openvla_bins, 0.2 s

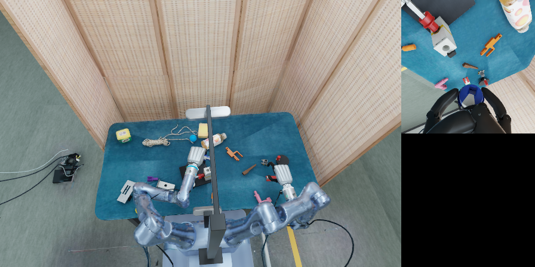R 385 213 1299, -72 6 69, -6 -100 2, 47, tips -35 95 118, -52 130 136, -52 87 95, -55 85 65, -70 83 53. L 23 139 1290, 60 30 74, 20 -95 23, 34, tips 21 99 116, 45 123 139, 38 76 82, 48 74 63, 62 70 51. Camera 1406, -1 -54 -84

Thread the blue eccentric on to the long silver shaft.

128 128 128 128 128 128 146 128 128 128 128 128 128 128 128 128 128 128 128 128 128 128 116 137 143 102 119 117 0 128 128 128 128 128 128 128 128 128 128 128 128 128 128 128
